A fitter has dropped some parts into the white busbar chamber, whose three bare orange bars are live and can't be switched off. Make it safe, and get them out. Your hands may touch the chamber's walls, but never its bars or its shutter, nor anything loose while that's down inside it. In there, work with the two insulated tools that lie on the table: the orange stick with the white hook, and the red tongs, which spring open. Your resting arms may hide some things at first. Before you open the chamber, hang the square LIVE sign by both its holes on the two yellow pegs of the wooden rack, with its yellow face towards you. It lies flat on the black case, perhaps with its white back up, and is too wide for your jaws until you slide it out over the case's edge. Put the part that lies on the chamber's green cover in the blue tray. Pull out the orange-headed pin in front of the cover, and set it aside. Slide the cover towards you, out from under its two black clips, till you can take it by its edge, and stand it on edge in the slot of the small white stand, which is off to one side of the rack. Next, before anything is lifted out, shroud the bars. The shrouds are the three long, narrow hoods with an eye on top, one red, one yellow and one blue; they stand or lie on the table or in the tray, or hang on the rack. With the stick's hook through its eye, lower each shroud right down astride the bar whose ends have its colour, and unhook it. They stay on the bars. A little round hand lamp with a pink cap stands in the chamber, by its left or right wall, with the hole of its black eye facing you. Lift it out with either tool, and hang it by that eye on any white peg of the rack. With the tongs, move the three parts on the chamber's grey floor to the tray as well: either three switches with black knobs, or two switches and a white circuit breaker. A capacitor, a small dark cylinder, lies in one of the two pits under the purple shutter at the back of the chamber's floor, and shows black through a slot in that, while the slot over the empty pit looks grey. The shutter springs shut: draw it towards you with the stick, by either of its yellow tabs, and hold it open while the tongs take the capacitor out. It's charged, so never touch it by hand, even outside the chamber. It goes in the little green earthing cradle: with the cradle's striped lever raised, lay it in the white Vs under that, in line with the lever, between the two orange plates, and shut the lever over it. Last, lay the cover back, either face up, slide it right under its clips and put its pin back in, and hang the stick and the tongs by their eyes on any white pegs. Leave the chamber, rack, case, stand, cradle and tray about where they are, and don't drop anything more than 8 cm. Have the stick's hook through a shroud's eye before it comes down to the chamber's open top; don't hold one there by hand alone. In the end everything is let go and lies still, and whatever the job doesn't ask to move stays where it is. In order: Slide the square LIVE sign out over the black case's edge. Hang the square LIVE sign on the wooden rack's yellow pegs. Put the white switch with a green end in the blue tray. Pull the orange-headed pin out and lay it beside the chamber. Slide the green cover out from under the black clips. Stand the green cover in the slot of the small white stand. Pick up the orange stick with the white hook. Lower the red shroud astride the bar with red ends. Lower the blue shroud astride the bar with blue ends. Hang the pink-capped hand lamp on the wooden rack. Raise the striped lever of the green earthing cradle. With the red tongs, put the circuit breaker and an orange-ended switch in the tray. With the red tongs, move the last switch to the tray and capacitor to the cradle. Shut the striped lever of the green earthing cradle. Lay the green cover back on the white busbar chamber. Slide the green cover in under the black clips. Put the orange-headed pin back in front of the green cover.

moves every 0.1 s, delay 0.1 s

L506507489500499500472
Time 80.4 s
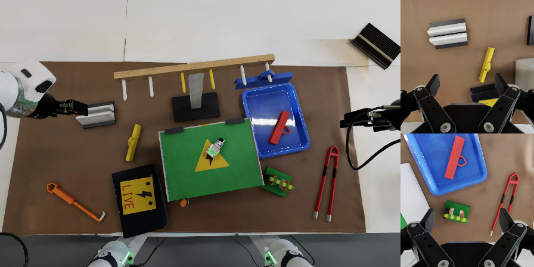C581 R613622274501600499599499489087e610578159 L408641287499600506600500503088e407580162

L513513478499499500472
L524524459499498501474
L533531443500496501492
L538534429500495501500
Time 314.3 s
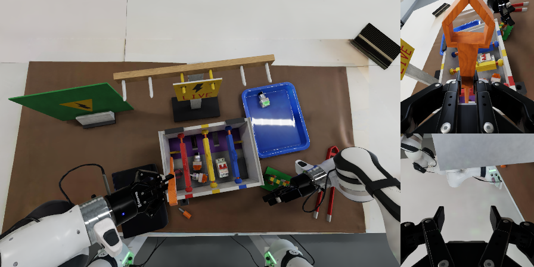C581 R566672213409506459509599495065e616580164 L487637237574557535515536408020e354594138

L495510500502500494490
L495508501503499495490
L496505501503499495490
L496504502503499495490
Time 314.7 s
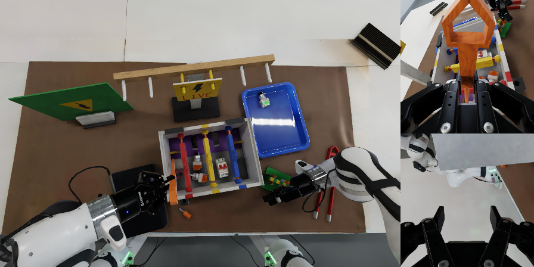C581 R566672213409506459509599495065e616580164 L487644236575556534515536408020e354595140

L496502503503499495490
L496500504503499496490
L496495506503498496490
L495491507503498496490
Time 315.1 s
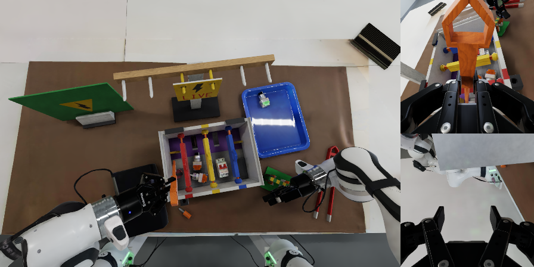C581 R566672213409506459509599495065e616580164 L487648234576556534515536408020e353595141

L495489508503498496490
L495489508503498496490
L495489508503498496490
L495489508503498497490
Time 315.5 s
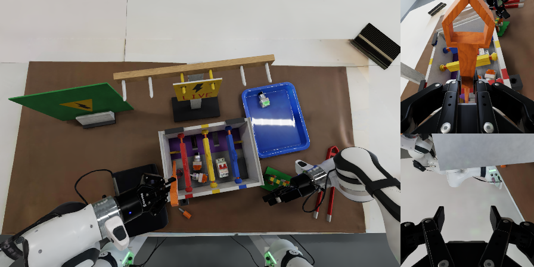C581 R566672213409506459509599495065e616580164 L487648234576555534515536408020e353595141

L495491506502499497490
L496494504
L497495502
L498496501
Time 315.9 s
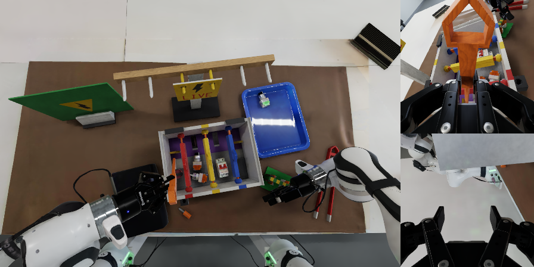C581 R566672213409506459509599495065e616580164 L486647236577553536517538409020e353595141

L499496499
L499496499
L499496499
L499497499
L499498499
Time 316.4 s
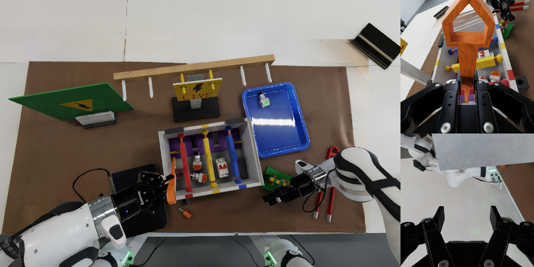C581 R566672213409506459509599495065e616580164 L486646237577552537517538409020e353596141

hold
L500501498
L500502498
L500502499
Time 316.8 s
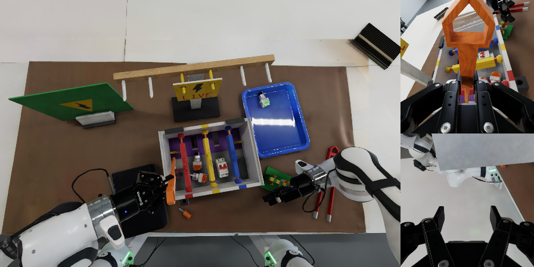C581 R566672213409506459509599495065e616580164 L486645236577552536517538409020e352596141

hold
hold
hold
hold
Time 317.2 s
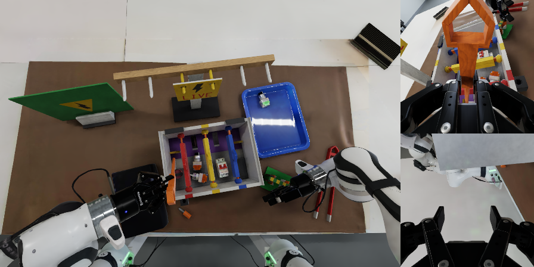C581 R566672213409506459509599495065e616580164 L486646236577552536517538409020e352596141

L500500498
L501500497
L501500495
L502500493
L502500492500500499490
L502501491
L501501492
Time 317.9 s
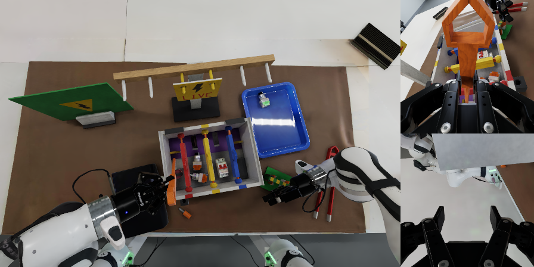C581 R566672213409506459509599495065e616580164 L486646236577552536517538409020e352596141

L501500493
L500500494
L500500495
L500500496
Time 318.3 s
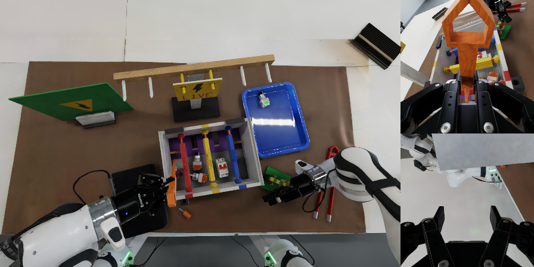C581 R566672213409506459509599495065e616580164 L486646235578552535516537409020e352597140

L500500496
L500500497
L500500498
hold
hold
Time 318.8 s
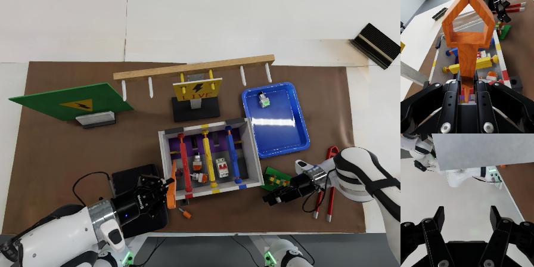C581 R566672213409506459509599495065e616580164 L486646234578552536517538409020e352597139

hold
L501499499
L502499497
L502499496
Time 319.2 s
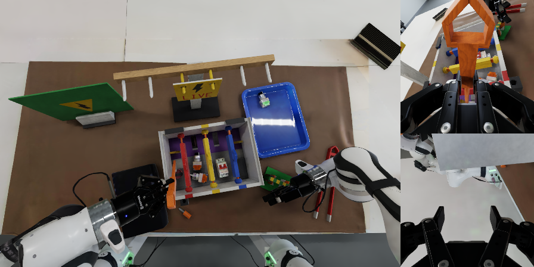C581 R566672213409506459509599495065e616580164 L486646234578551536517538409020e352597139

L501500495
L500501495
L500501495
L500500495
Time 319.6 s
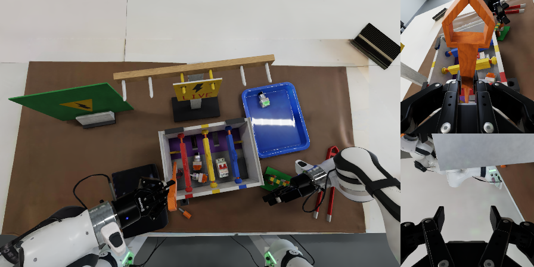C581 R566672213409506459509599495065e616580164 L487646232578552536517537409020e352596138

L500500495
L500500495
L500500495
L500500495
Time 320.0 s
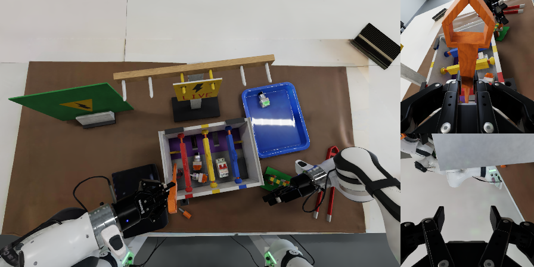C581 R566672213409506459509599495065e616580164 L487646231578551536517538409020e352597137

L500500495
L500500495
L501500495
L501500495
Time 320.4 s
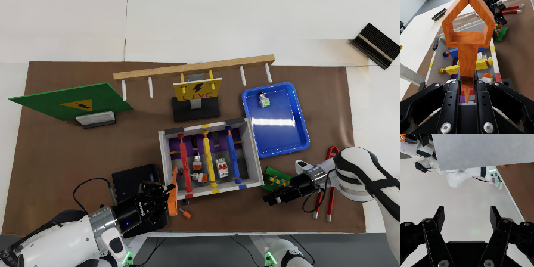C581 R566672213409506459509599495065e616580164 L487646229578551536517538409020e351597136

L501500495
L500501495
L500500495499499499490
L500498497
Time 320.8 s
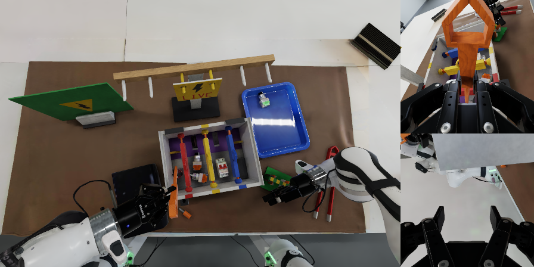C581 R566672213409506459509599495065e616580164 L488645228578551536517537409020e351597135

L499496499497499499490
L499494501496500499490
L499493503496500500490
L499491504495501500490
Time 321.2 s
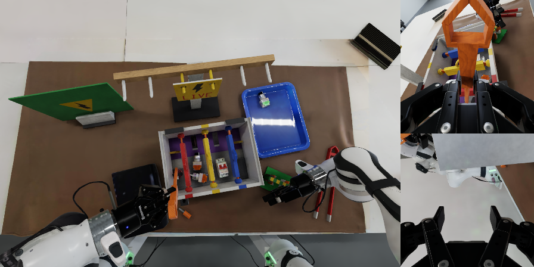C581 R566672213409506459509599495065e616580164 L488645227578551536519535408020e351597135

L499489506495501500490
L500487506495501501490
L501485506495501501490
L502483506496501500490
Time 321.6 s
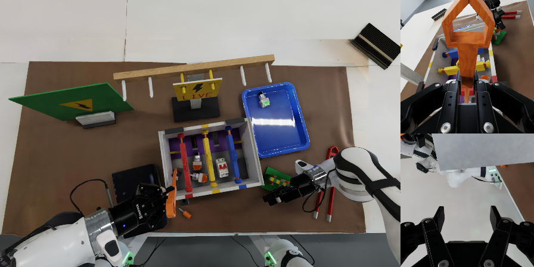C581 R566672213409506459509599495065e616580164 L487642228578552534520532407020e350598134

L503482506496501500490
L503482505496501500490
L503482504496502500490
L504481504496502500490e497503510
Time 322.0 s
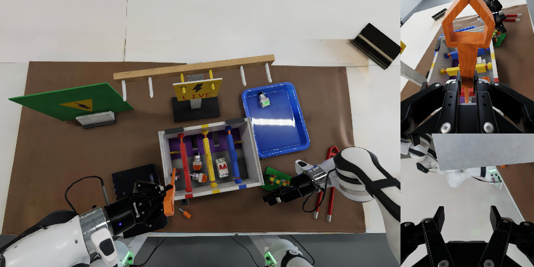C581 R566672213409506459509599495065e616580164 L486638230578552534520530407020e349599134

L504481504496502500490
L504481504496502500490
L503482504496502501490
L503481505496502501490
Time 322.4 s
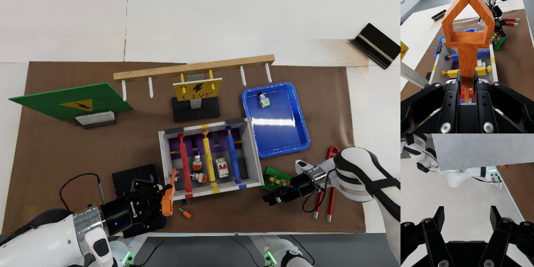C581 R566672213409506459509599495065e616580164 L486633231579552532520526406020e349599135

L503480505496501501490
L503477507495501500490
L504475507494501500490
L504471510492502500490
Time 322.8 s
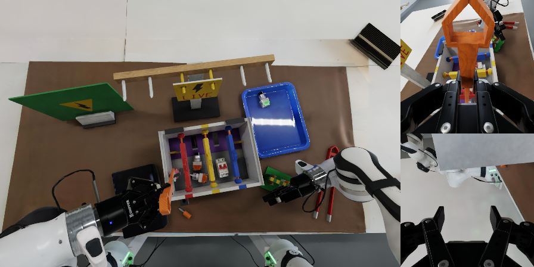C581 R566672213409506459509599495065e616580164 L486628232579553530521523405020e349599136

L504467511491502500490
L504464514490502500490
L504464516490501500490
L504465518490501500490
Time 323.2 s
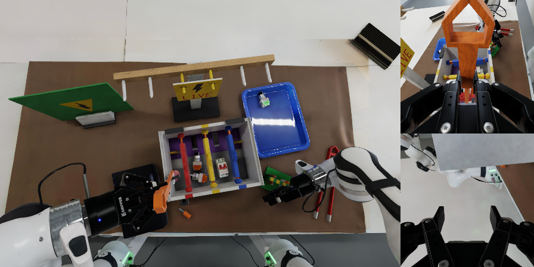C581 R566672213409506459509599495065e616580164 L485617235581554525520514403020e349599138

L505467521490501501490
L506468523490500501490
L507469524490500502490
L509473523491500503490
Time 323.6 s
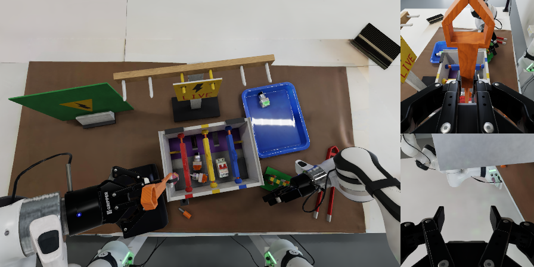C581 R566672213409506459509599495065e616580164 L483607237583553520520506402020e349599141

L510477522492500503490
L510486519494499504490
L510494515496499504490
L510500512498499504490
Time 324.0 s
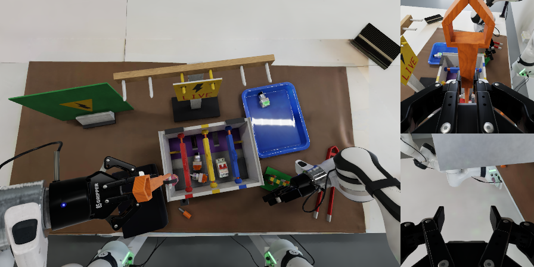C581 R566672213409506459509599495065e616580164 L483599240583553516519499402020e351597145

L509503510498500504490
L509504509498500503490
L508503509499500503490
L508502509499500503490
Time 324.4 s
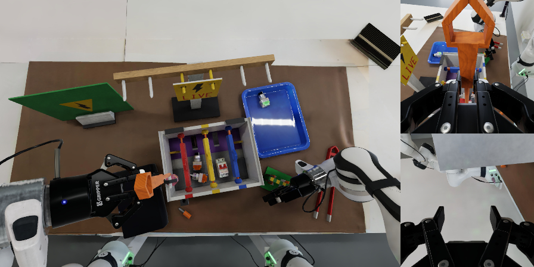C581 R566672213409506459509599495065e616580164 L484599241583554515520498402020e353596146

L507501506
L504501504
hold
L498500500
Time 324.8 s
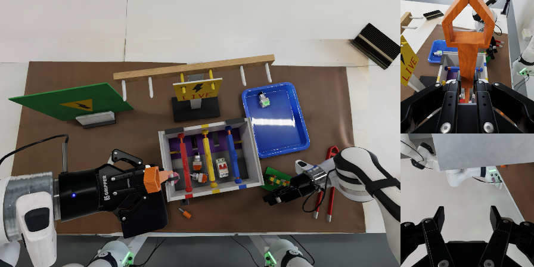C581 R566672213409506459509599495065e616580164 L486600243581557515520498402020e356594148

L497500499
L496500498
L497500497
L497500497
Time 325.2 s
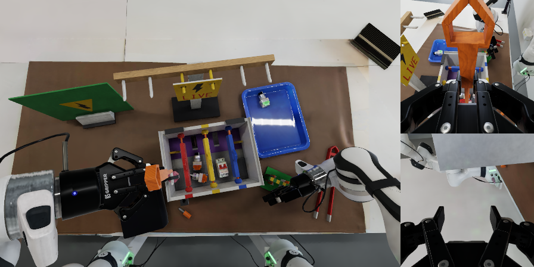C581 R566672213409506459509599495065e616580164 L486600244581557515520498402020e356594148

L498500497
L498500497
L498500497
L498500497
L498500496
L499501497
L500501497
L500501498
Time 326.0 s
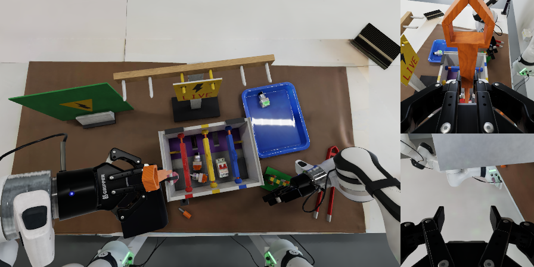C581 R566672213409506459509599495065e616580164 L486599244581556515520497402020e356594148

hold
hold
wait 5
R503499503495502499500 L515499501501497500490
R505497506490504498500 L529498502501495500490
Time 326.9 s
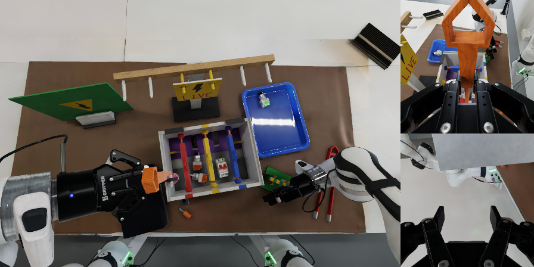C581 R566672214409506459509599494065e616580164 L486600243581556515519497402020e355594147

R510494510482507497500 L547496502500492500490
R513491514476509497500 L561497505500489501490
R515489518472511498500 L571497508499488502490
R517489520470512498500 L575497510499487502490
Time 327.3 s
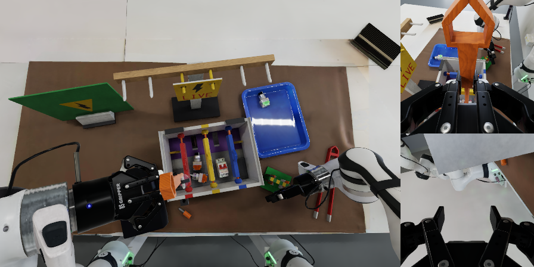C581 R568671216407504463513597478065e616580164 L496597241582554520525498403020e360591148

R518490521469513498500 L576496513499487502490
R519491521469513498500 L575493515500487502490
R518492520468513498500 L574492515500487502490
R518492520468513498500 L574491515500487502490
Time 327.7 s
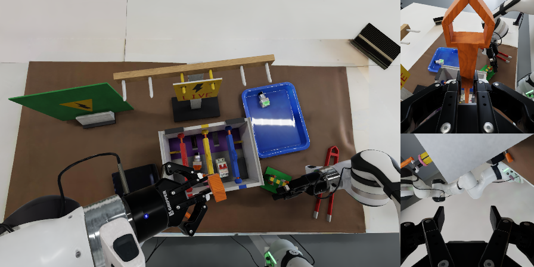C581 R573667221403500474513585448065e618580163 L515597241579555528535498406020e375583148

R517492519469513498500 L575492514500487501490
R517491519469513498500 L575494515500486501490
R517490518469513497500 L575499516501486501490
R517489518469513496500 L575503517502486502490
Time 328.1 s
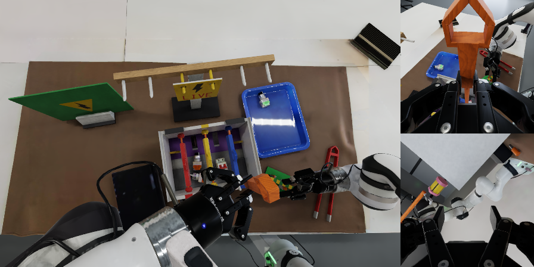C581 R579665227401496488508560420065e620580162 L537594240576555536546496411020e396578148

R517489517470513496500 L574509518502486502490
R517489517470513495500 L574513518503486502490
R517490517470514495500 L572517517503487502490
R517490517470514495500 L570520517503487502490
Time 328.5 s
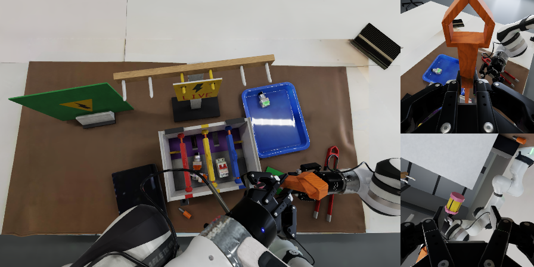C581 R583663232400499498502536407065e620579159 L554597241571555543554495416020e412577149

R515491515473513495500 L562520516503489502490
R514492514476512496500 L555519515504490501490
R510494511481510497500 L544516514504492501490
R508496508486508498500 L536513512504493501490
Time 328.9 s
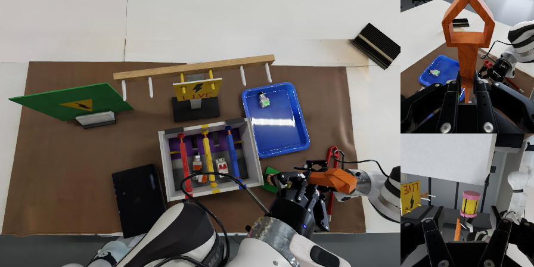C581 R588660237400505508492507401065e619577152 L570604243566556550563496422020e428580150

R505498505491506499500 L529509510503495501490
R504499504495505499500 L524507508503496501490
R503500503497504499500 L518505507503497501490
R503500503498503500500 L514504507503497501490
